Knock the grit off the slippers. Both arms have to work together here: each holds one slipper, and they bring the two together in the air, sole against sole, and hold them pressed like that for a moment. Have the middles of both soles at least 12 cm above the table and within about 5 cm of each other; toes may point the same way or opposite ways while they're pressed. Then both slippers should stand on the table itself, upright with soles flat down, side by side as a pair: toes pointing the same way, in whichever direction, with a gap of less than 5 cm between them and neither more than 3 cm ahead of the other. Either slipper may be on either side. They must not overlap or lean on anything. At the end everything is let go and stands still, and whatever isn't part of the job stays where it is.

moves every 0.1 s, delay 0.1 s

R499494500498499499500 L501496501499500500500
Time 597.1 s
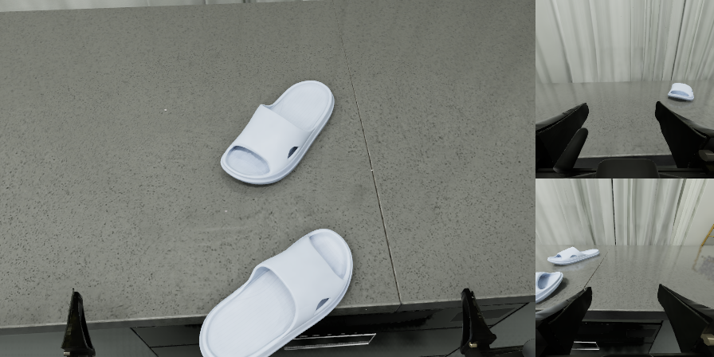C559 R577645297492512599600498509100 L436637294494496600600506506100

R498488501497499499500 L501492501497501500500
R489474504491493495500 L504482504494502500500
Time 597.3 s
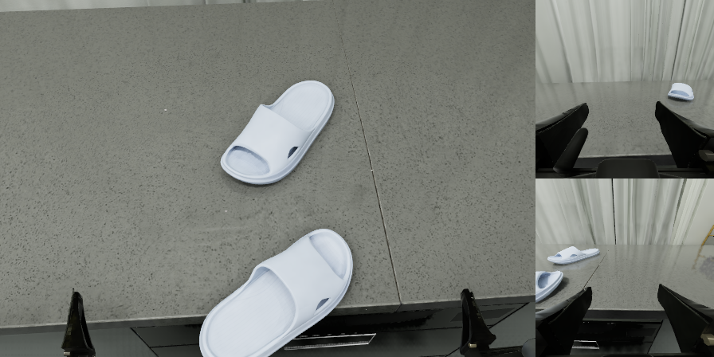C559 R577646297491514599600498509100 L436637294494498600600506506100

R480457506488488491500 L506470507492503501500
R467449511485480485500 L512454514489506502500
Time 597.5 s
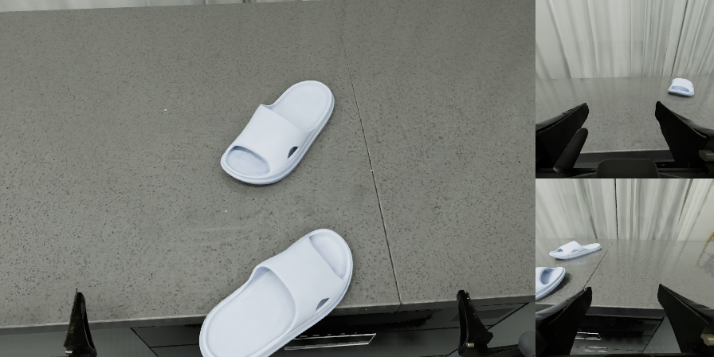C559 R575644297487522597599497514100 L436638295494504600600507505100

R458451515483474480500 L518449521485509503500
R450460517484469476500 L525451531482513504500
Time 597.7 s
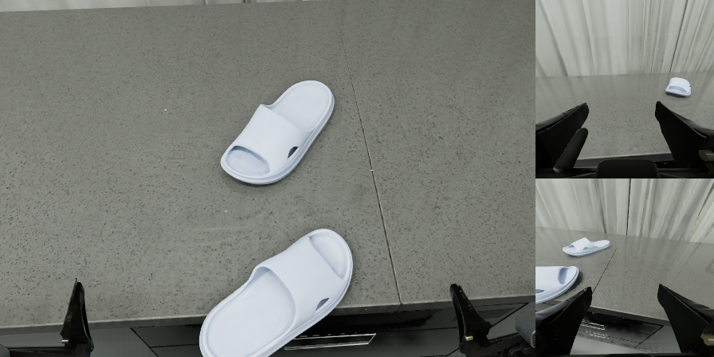C559 R569637298478533592596492526100 L438632297498513599600507501100

R446466517485467476500 L530457538480515505500
R442474514488465476500 L536466544479516505500
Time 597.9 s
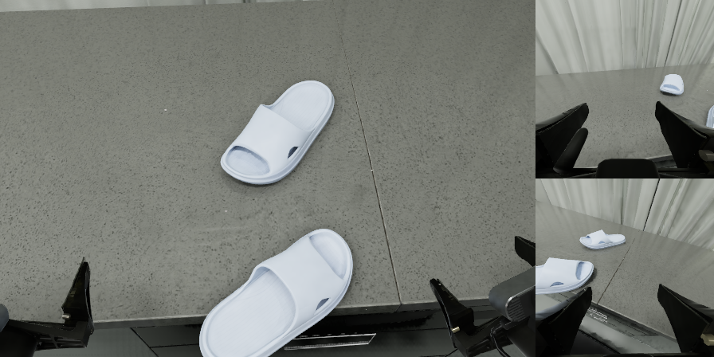C559 R561631301467546582587482545100 L442627302504525597599509493100

R438479511489463478500 L541472548479518505500
R433485505490461480500 L546482549480518505500
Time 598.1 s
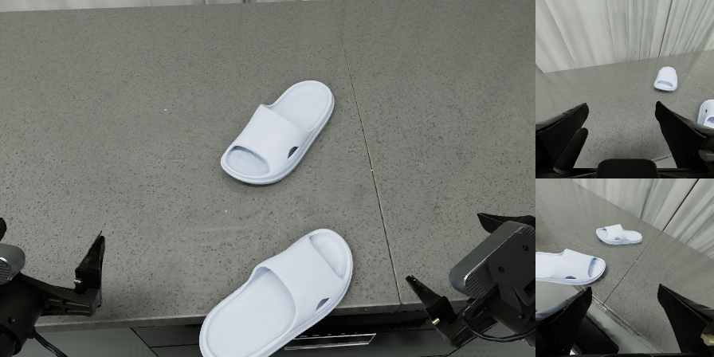C559 R551628303459558570573475564100 L447623309511539591598511483100

R432489500492460481500 L549488548482519505500
R430494493493460483500 L552496544483519504500
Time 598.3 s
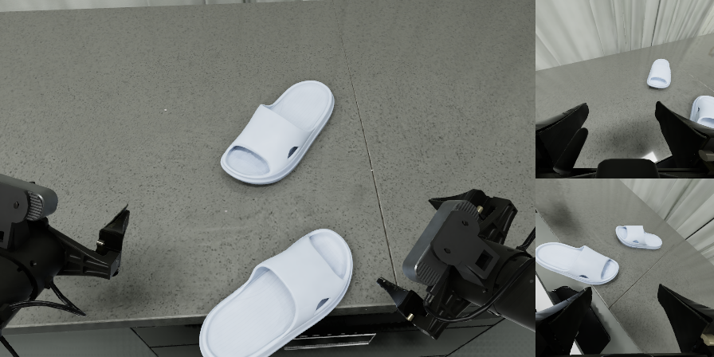C559 R540628305452568555553472580100 L454623318519552583595511472100

R430497488494459484500 L553501541484519504500
R430500480494459486500 L555504535486519503500
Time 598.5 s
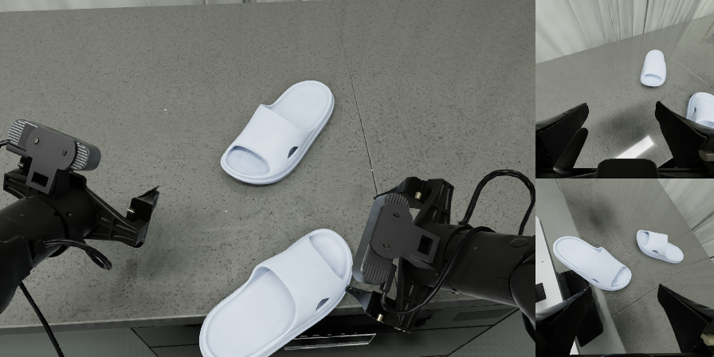C559 R529629304449577540530472591100 L461626326524564573591510461100

R431503473495458486500 L556507532487518503500
R434506465495457488500 L554509525488517502500
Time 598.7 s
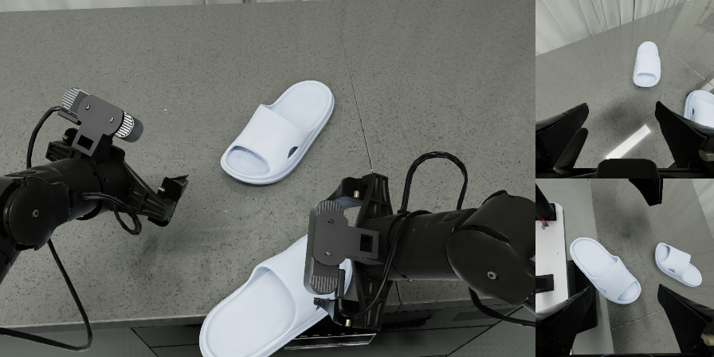C559 R516632302450583525505474596100 L469631333529572563587508451100

R437508459495457489500 L552510520489517501500
R447506457495461491500 L545505512492514500500
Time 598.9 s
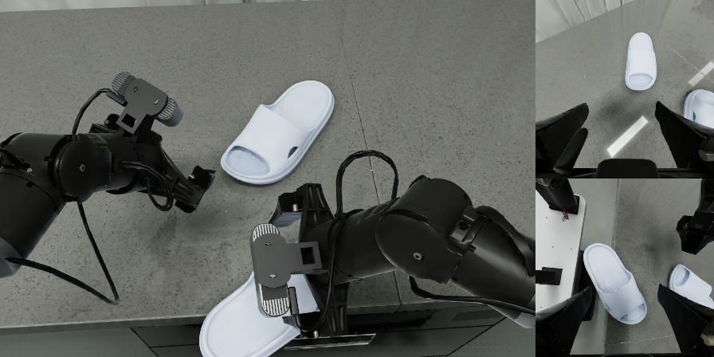C559 R505636298453587510479478595100 L477637338532578553582506443100

R457504457496465493500 L539500506494512499500
R473497464496474496500 L529491500497509498500
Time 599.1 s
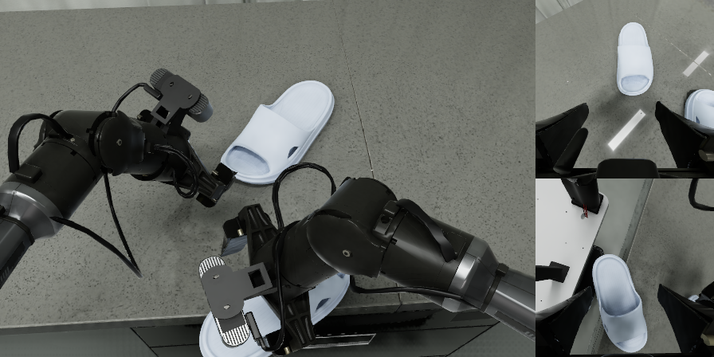C559 R495641292458591498457482589100 L483643341534582545577503436100

R484491470497482498500 L523484498499507497500
R495483479497489500500 L516477495501505496500
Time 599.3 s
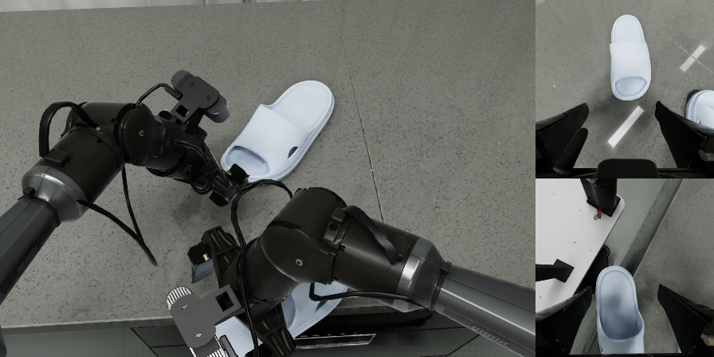C559 R489644288462592491445485582100 L486647343534584541575502434100

R501479485498494502500 L512473493502504496500
R505477488498497502500 L509470492502503496500
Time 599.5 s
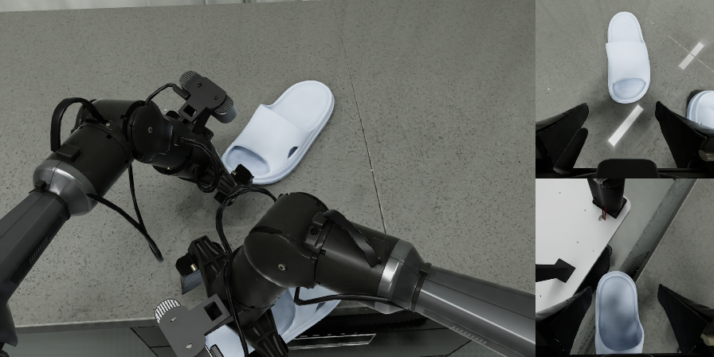C559 R487646286464593489441487580100 L488648343535585539574501432100

R506476489498498502500 L508470492503502495500
R506476490498498502500 L508470492503502495500
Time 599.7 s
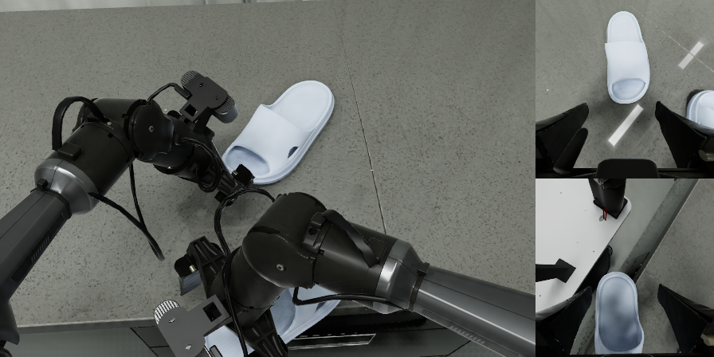C559 R487646286464593489441487580100 L488648343535585539573501432100

R506477490498498502500 L507470492503502495500
R506480491499498502500 L506473493503502496500
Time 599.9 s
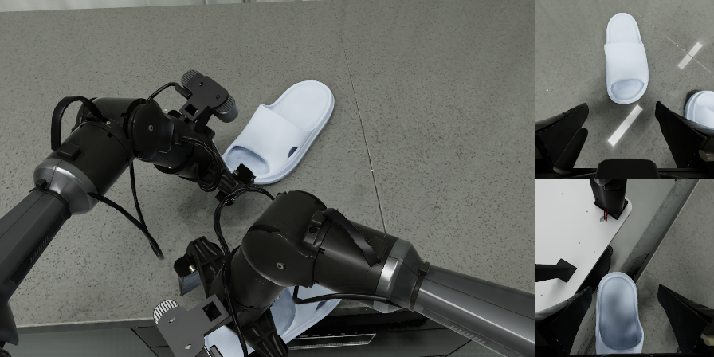C559 R488644286464592488440487579100 L489646343536585539573500432100

R504485493 L504480495502501497500
R503492496 L502490497
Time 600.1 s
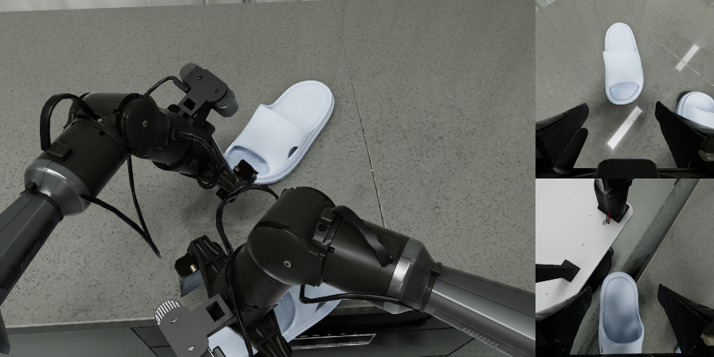C559 R488641285463592487440487579100 L490642342538583540572500431100

R501497498 L501497499
hold
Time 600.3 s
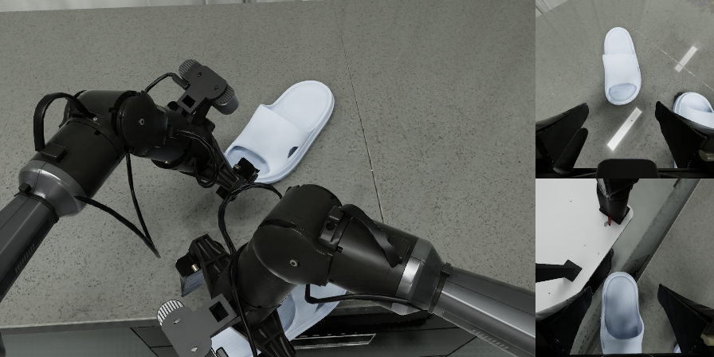C559 R489640284462592487440487579100 L490641341539583540572500431100

hold
hold
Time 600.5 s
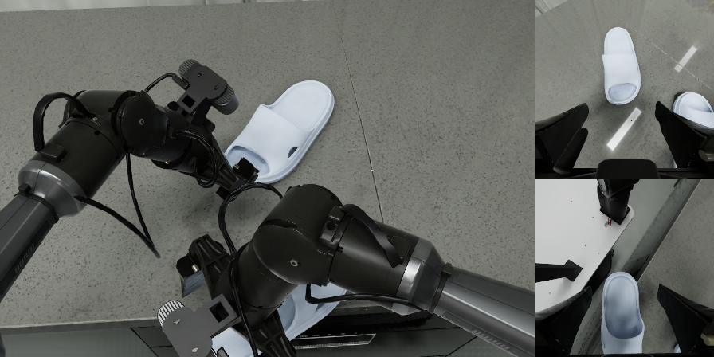C559 R489640284463592487440487579100 L490640341539583540572500431100

R499506500499500499500 L501505502
R498511499498499498500 L503510503
R496527498497498495500 L506521505
R494542497495496492500 L508533508500501500500
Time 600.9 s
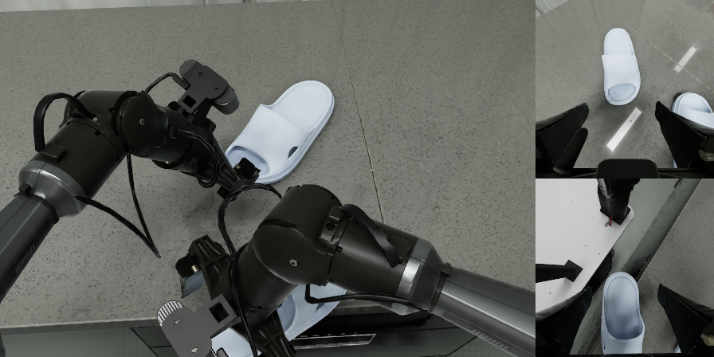C559 R489641284463592486439488578100 L491641342539582541572500431100

R499551501495496491500 L509542510
R506553505495497492500 L509544511
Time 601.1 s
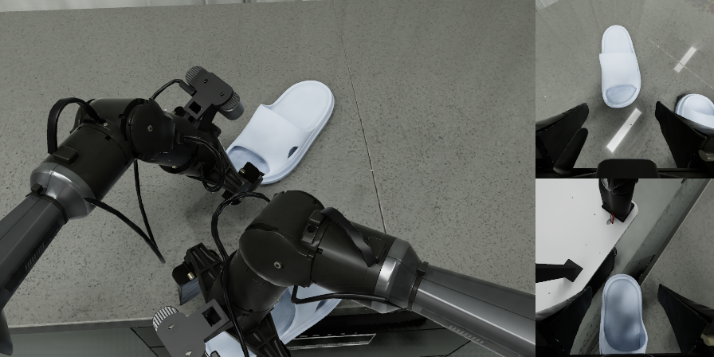C559 R488647283467593483437492577100 L492645342540582540572499430100

R514539510497498494500 L508537512
R520526515499500496500 L508530512
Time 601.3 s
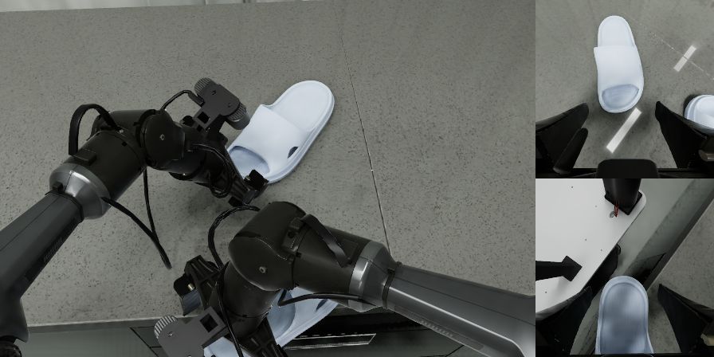C559 R488654283471594480435497576100 L494652344540583540571499430100

R520515515 L508521511
R519510512 L508516510
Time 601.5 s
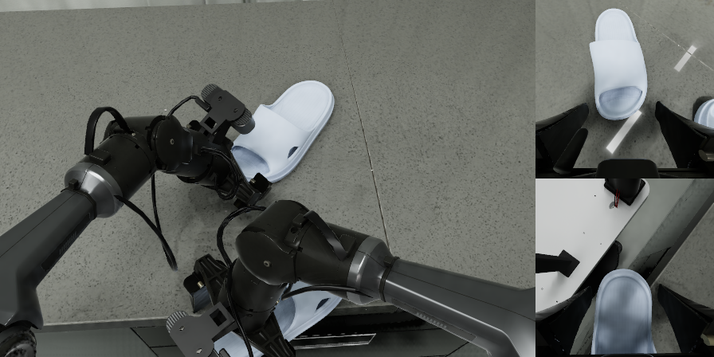C559 R491658286473594479435498576100 L495656346540583539571499430100

R517505510 L508510510
R515503508 L508505511
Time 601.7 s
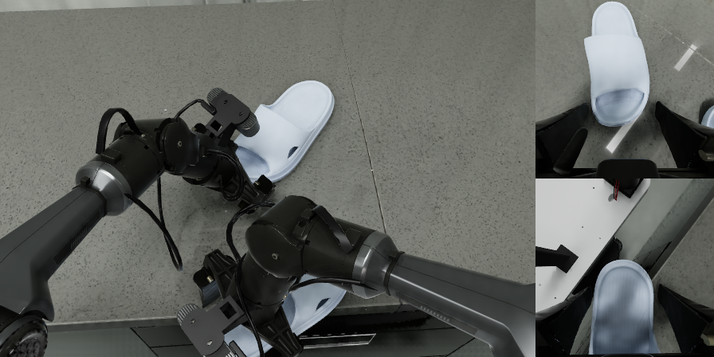C559 R493659288473594479435498576100 L496659347540583539571499430100

R514503507 L507503510
R514504505 L507502509
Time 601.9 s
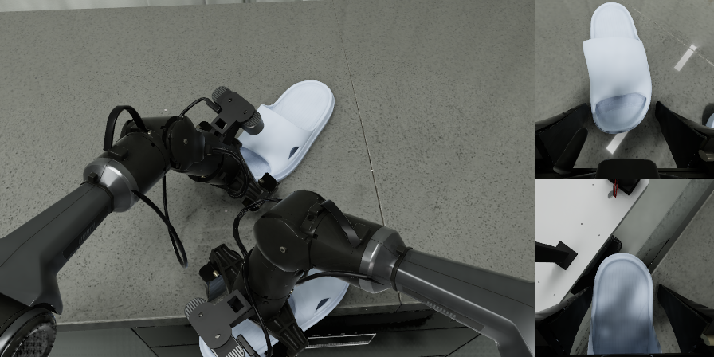C559 R495659289473594480435497576100 L498659348540583539571499429100

R511504503 L504502507
R508504501 L501502504
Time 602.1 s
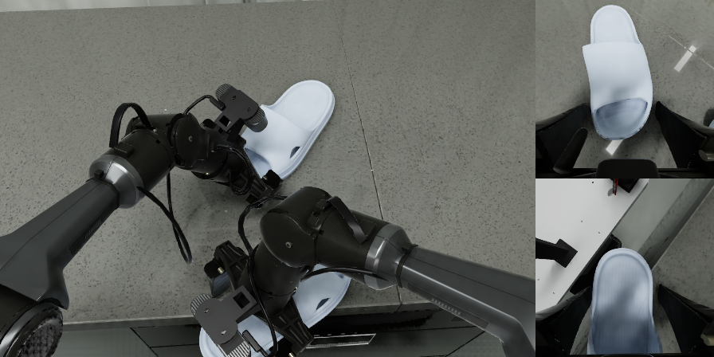C559 R496659290473594480435497576100 L499660349541583539571499429100

R506503500499500499475 L499502502501499501479
R506504500499500499475 L498501502501500501479
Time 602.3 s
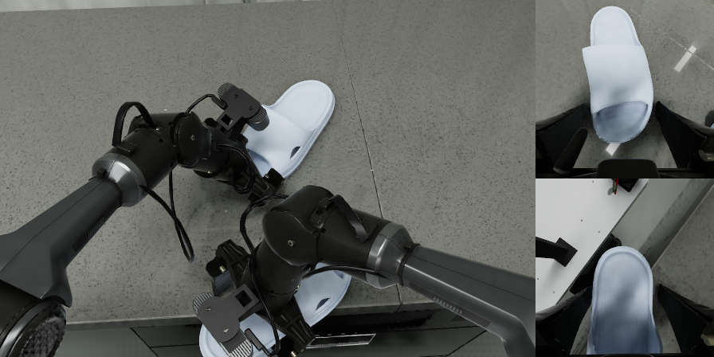C559 R496659291472594480435497576096 L499660350540583539571499430097

R506504500499500498483 L499501502501500501485
R505503500499500498483 L498501502501500501486
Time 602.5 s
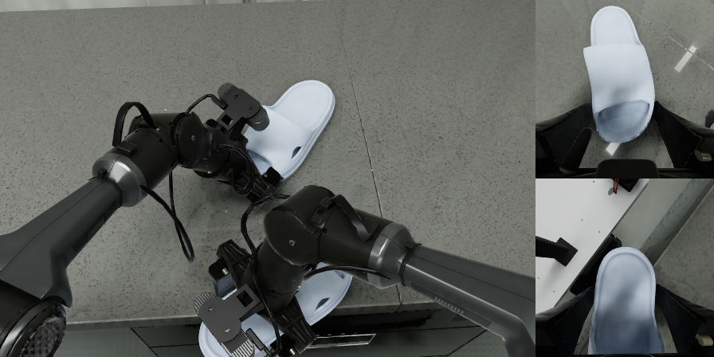C559 R497659291472594480435497576092 L499660350540583539571499430093

R504503500499500499483 L499501502501500500486
R503503500 L499501501
R503503500 L499501501
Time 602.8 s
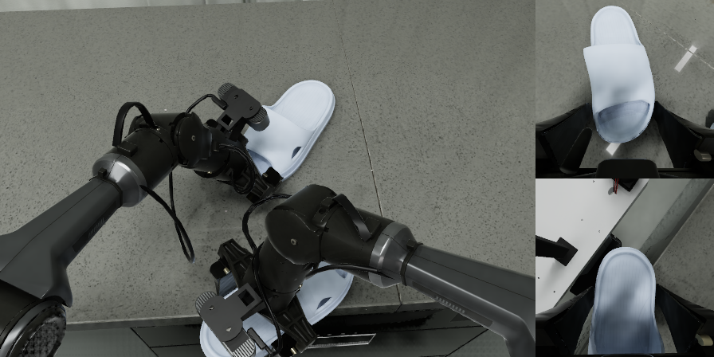C559 R497659291472594480435497576092 L499660350540583539571499430093

R502503500 L499501501
R501502500
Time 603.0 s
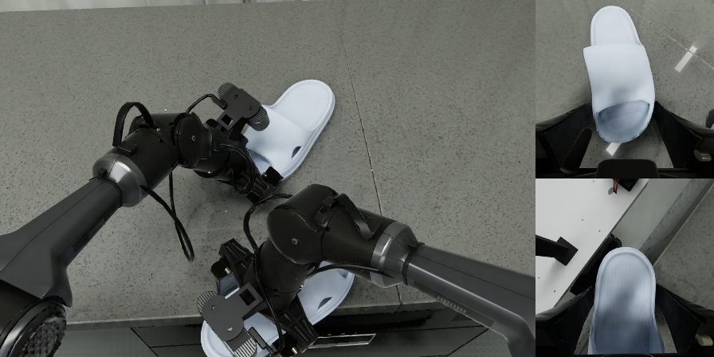C559 R497659291472594480435497576092 L499660350540582540571499430093

R501502499
R501502499
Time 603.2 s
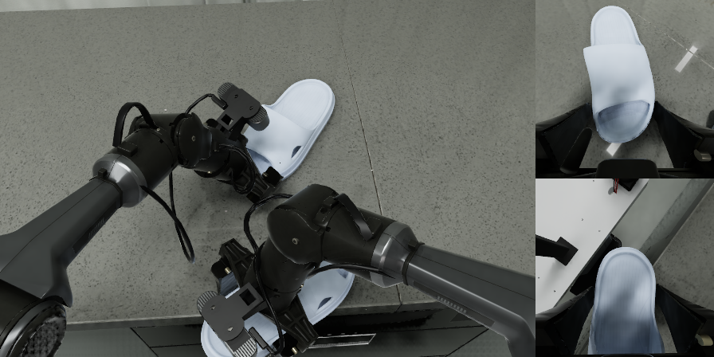C559 R497659291472594480435497576092 L499660350540582540571499430093

R501502500
R501502500
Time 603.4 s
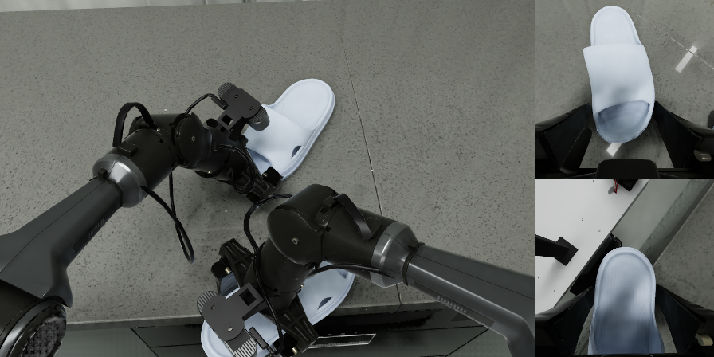C559 R497659291472594480435497576092 L499660350540582540571500430093

R501502499
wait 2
R500496500 L500496499
R500491500 L500491499
R500480499501501501490 L500481499
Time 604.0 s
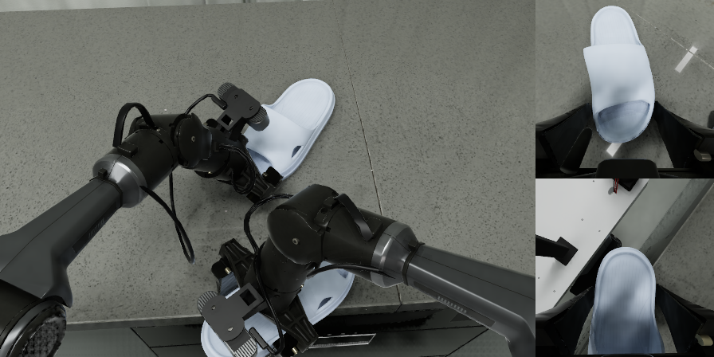C559 R497659291472594480435497576092 L499660350540582540571499430093

R500469499503502503490 L500471499
R496452503504508509490 L498452499499498499490
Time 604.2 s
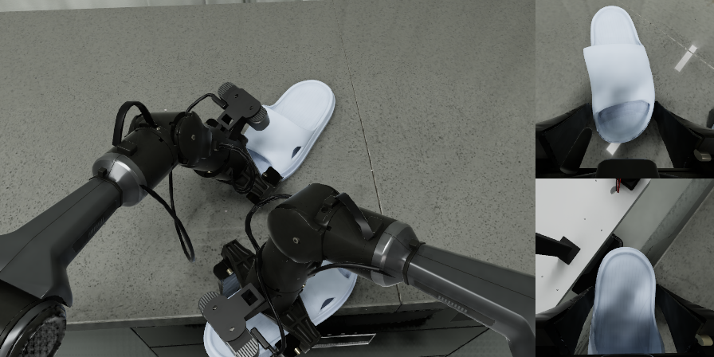C559 R498658290474594479435499576092 L499659350540583539571499429093

R493438506505513514490 L495437499499497497490
R490445513496524514490 L481441493492488489490
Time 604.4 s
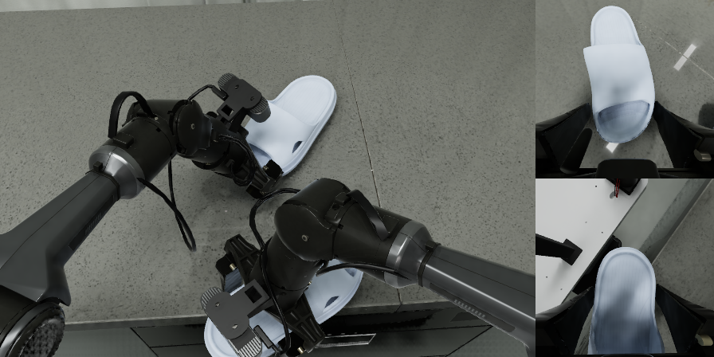C559 R499652291470594482438496578092 L499653350540584538571498429093

R487458518487533514490 L467452488486479482490
R485470523479537513490 L461465484481473476490
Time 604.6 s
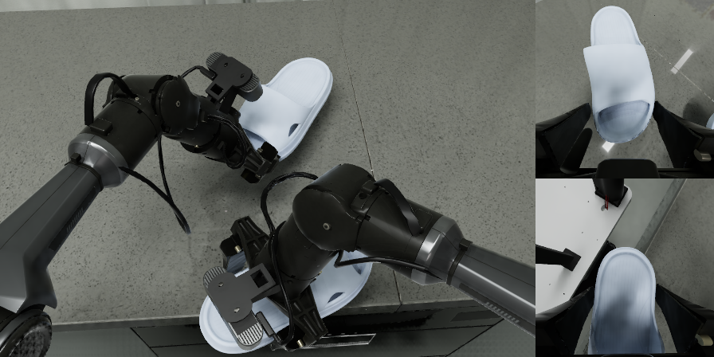C559 R499645293463591484449494586092 L496644349542583537575492434093

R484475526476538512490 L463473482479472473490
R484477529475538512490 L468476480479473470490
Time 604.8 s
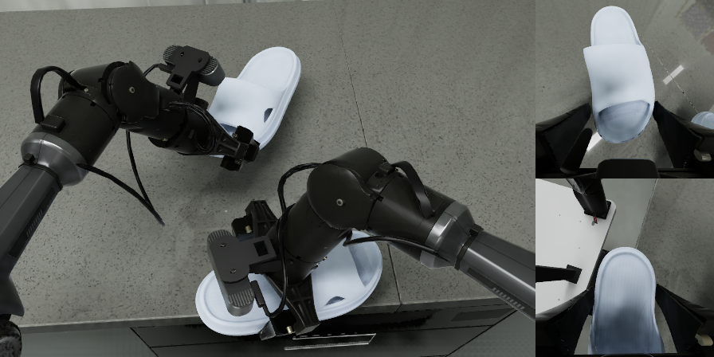C559 R498643296455588482468503595092 L489639347546581536583476449093

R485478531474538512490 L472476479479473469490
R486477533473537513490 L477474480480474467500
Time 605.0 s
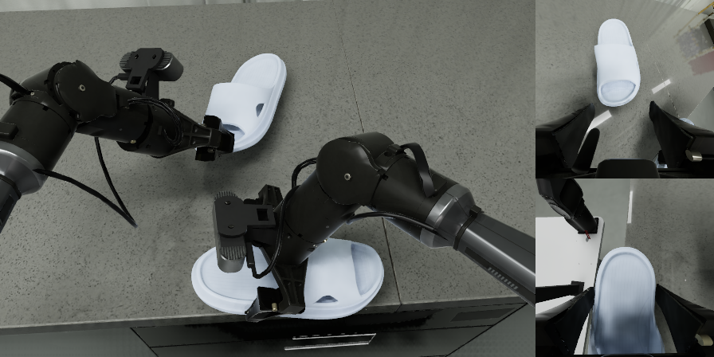C559 R497642301448583480489516598092 L482636344552577537585459467080

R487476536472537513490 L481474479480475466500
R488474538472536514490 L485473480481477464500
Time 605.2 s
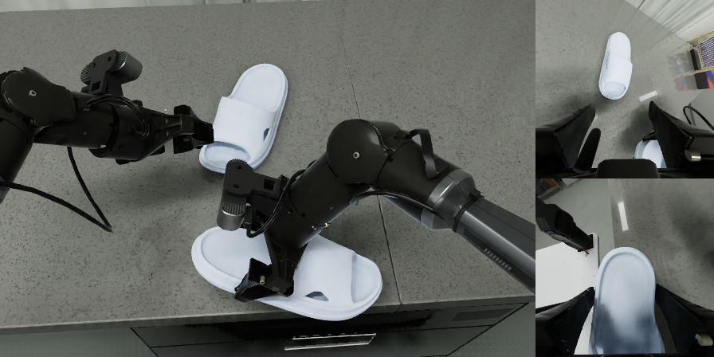C559 R496641306442579480509531595092 L477631342558571540581443485079

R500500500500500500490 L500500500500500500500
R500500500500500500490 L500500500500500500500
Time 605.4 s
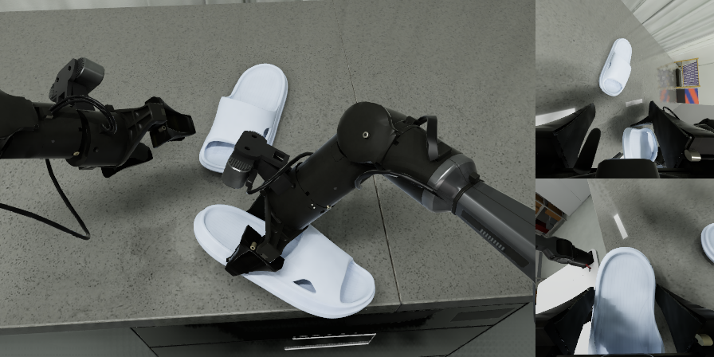C559 R496641311436574481525543587092 L474628340562565544573432499079

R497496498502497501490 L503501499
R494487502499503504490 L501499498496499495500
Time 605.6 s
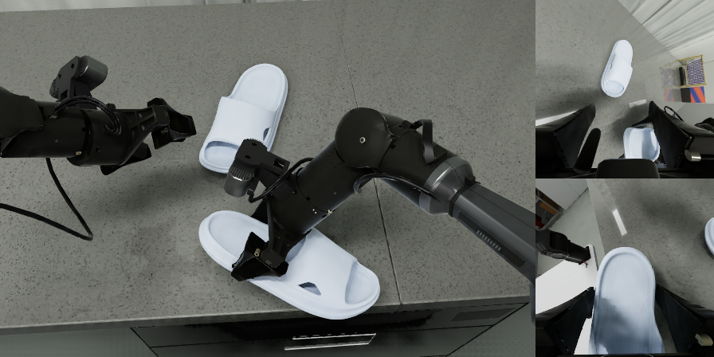C559 R497644310439577480523541588092 L473629341559567545576436495079

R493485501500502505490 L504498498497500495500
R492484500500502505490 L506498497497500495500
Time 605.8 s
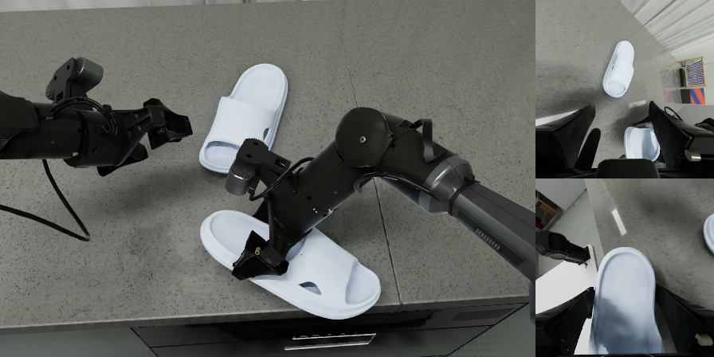C559 R498645311439577480524541588092 L473629341559567545576435496079

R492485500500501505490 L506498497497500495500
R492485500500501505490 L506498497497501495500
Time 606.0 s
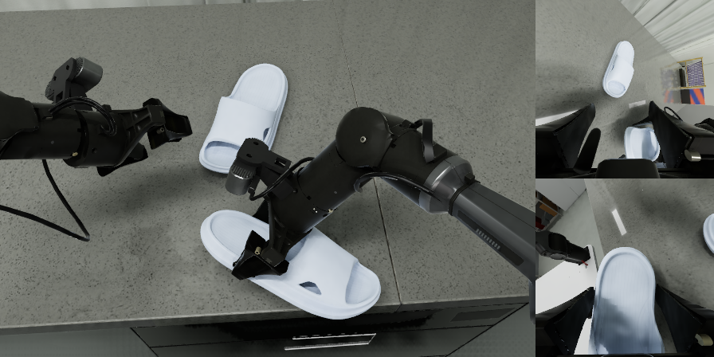C559 R497644311439577480524542588092 L473629341559567545576435497079

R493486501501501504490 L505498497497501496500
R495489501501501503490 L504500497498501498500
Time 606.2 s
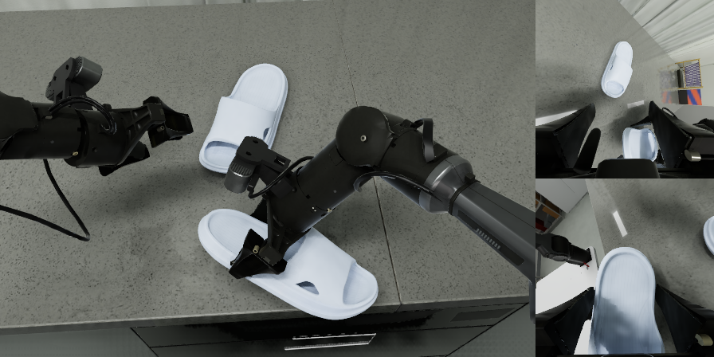C559 R497643311438576480524543587092 L473628341560566545575433497079

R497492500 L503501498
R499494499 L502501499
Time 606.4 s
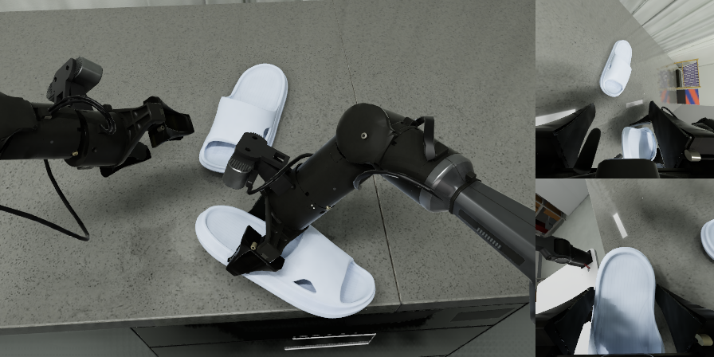C559 R496642311437575480524543587092 L474628341561565545574433498079

R499496499
R499498499
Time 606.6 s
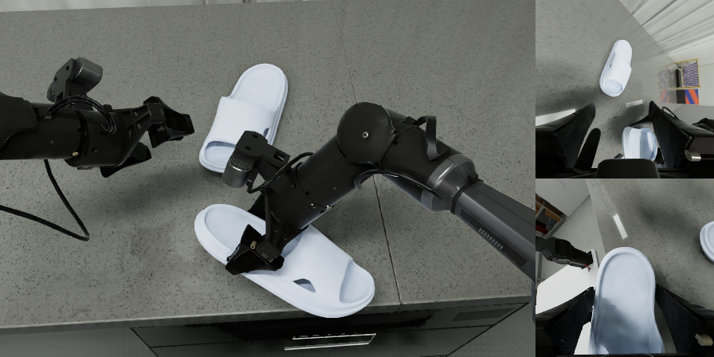C559 R496641311436575481524543587092 L474628340561565544574432498079

hold
hold
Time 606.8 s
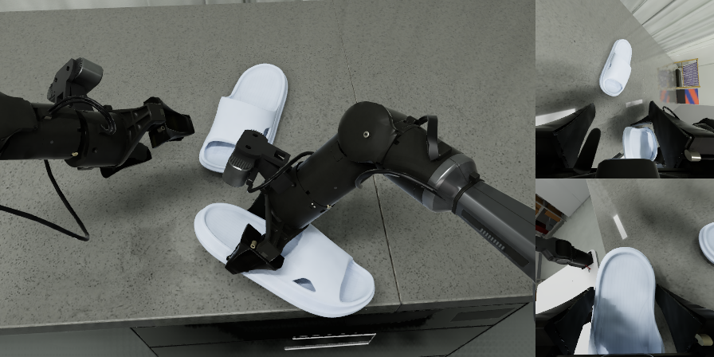C559 R496641311436574481524542587092 L474628340561565544574432498079

hold
R500496500 L500500501500500500521
R500491500502501501490 L500500500500500500521
